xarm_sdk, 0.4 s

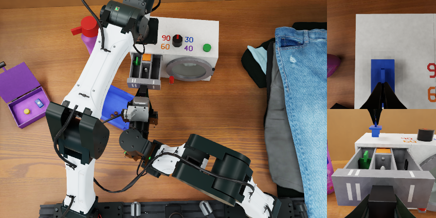R 342 82 139, 99 -11 -1, -11 -99 1, 20. L 495 82 208, 47 -4 -88, -10 -100 -1, 3. Camera 28 28 894, 33 -1 -95, -2 -100 0
right.set_servo_cartesian([341.8, 82.1, 139.5, 146.7, -89.4, 27.2])
right.set_gripper_position(185)
left.set_servo_cartesian([495.3, 82.5, 207.8, -179.4, -28.3, -5.9])
left.set_gripper_position(27)

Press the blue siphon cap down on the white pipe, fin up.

right.set_servo_cartesian([341.8, 82.1, 139.6, 147.7, -89.4, 26.2])
right.set_gripper_position(0)
left.set_servo_cartesian([483.3, 82.3, 231.3, -179.7, -29.1, -5.7])
left.set_gripper_position(0)
